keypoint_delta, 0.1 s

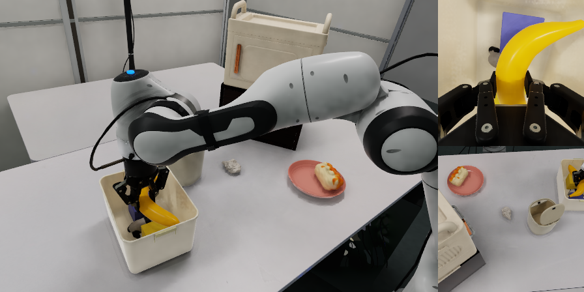R -141 569 555, 3 100 -1, 77 -1 63, 40. Camera 674, 5 56 83, 100 -9 0

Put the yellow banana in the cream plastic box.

R495521500525500527463502477
